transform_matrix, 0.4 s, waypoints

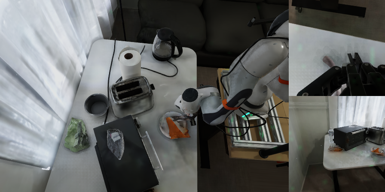R 326 108 40, -26 -4 -97, -16 99 1, 7. Camera 597 503 1099, 2 -45 -89, -100 -7 1
matrix: -0.952 -0.163 -0.258 0.326 -0.159 0.987 -0.037 0.108 0.261 0.006 -0.965 0.040; gripper: 0.007

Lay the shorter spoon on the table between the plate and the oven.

matrix: -0.953 -0.156 -0.259 0.316 -0.149 0.988 -0.045 0.112 0.263 -0.004 -0.965 0.111; gripper: 0.000
